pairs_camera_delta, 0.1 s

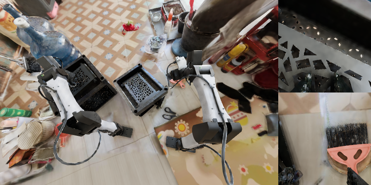R 258 -136 632, -9 -19 98, 94 -34 2, 66. L -476 -78 605, -49 1 87, 35 -91 21, 28. Camera 777, -10 -33 -94

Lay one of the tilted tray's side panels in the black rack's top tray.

R: position x=+0 y=+0 z=+0 rotation rx=+0.0 ry=+0.0 rz=+0.1 grip=+1 | L: position x=+3 y=-3 z=+6 rotation rx=+0.2 ry=-2.3 rz=+2.4 grip=-28
